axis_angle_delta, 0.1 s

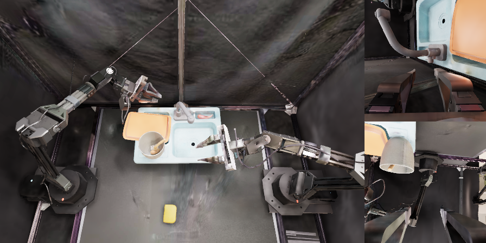R 73 -66 311, -9 89 -45, -99 -12 -5, 40. L 345 101 227, -15 -85 -50, -1 50 -86, 31. Camera -174 3 1055, 44 -1 -90, 1 -100 1

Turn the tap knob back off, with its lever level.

right position: 0.0 0.0 0.0; rotation: 0.38 -0.84 -0.39 0.1; gripper: 4.0
left position: 0.0 -0.1 -0.2; rotation: 0.54 0.82 0.21 0.3; gripper: 3.2
